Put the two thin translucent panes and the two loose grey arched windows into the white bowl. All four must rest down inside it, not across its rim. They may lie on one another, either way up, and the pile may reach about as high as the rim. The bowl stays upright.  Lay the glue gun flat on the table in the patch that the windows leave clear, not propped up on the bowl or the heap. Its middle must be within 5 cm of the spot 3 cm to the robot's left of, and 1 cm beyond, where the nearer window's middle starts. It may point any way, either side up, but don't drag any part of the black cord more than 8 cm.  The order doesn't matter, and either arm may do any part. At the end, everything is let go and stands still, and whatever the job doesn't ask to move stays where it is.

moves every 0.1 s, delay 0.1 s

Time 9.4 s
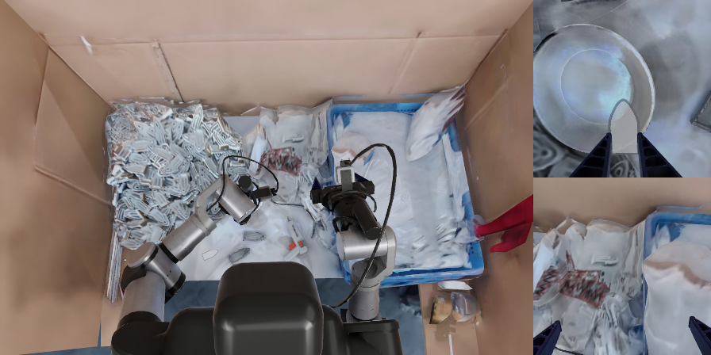C570 R549772354486556581599501517104e561769248 L481828348507598519531516406023e436750286

L503507512501499500500
L504508511502499500500e506493508
L502508509e504493507
L499507508
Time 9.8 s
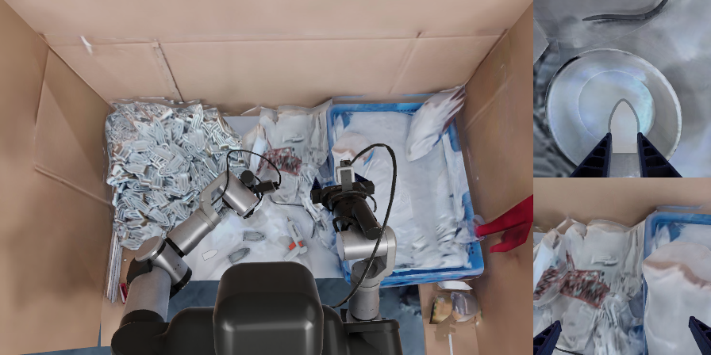C570 R549772354486556581599501517104e561769248 L482831352507597521532518407023e440748288

L501506505501499500500
L502505504
L501505503
L501505503
